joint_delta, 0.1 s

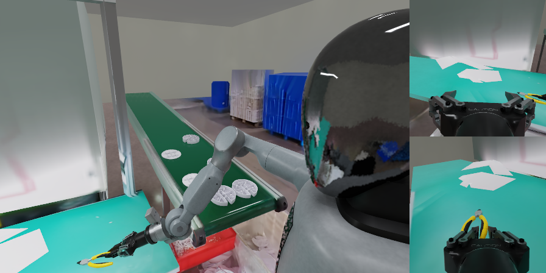R joints -144 -65 67 83 119 27 11, 693 -42 204, 78 45 -43, 46 -88 -8, 20. L joints 73 -45 -48 -121 -50 33 5, 536 315 379, 93 -27 -26, -27 -96 1, 101. Camera 107 344 860, 41 -86 -31, -90 -43 0

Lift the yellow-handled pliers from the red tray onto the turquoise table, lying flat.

R486492503483501507497480
